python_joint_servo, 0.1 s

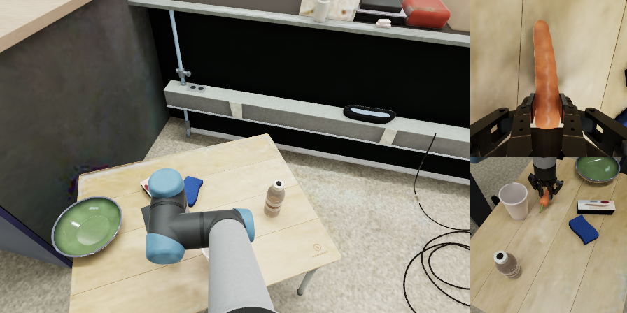R joints -176 -72 115 -133 -90 -109, 506 172 62, 1 0 -100, 92 39 1, 28. Camera 163 40 825, 66 -4 -75, -3 -100 3
arm.servo_j([-3.069, -1.264, 2.013, -2.325, -1.570, -1.896])
arm.gripper.move(0.028)

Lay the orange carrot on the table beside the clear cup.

arm.servo_j([-3.051, -1.268, 2.108, -2.413, -1.570, -1.870])
arm.gripper.move(0.000)
